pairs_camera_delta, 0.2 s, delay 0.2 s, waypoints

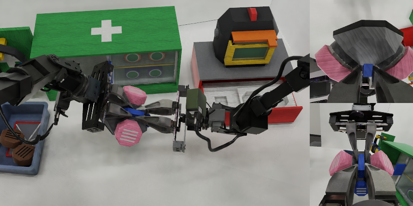R -31 26 765, -99 -7 10, 11 -91 40, 12. L -60 17 751, 64 37 67, 12 -91 39, 12. Camera 826, 0 -55 -83

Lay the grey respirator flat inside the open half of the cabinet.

R: position x=+0 y=+1 z=+0 rotation rx=-0.2 ry=-0.5 rz=+0.2 grip=+13 | L: position x=+1 y=+1 z=+0 rotation rx=+0.1 ry=-0.2 rz=+0.0 grip=-12
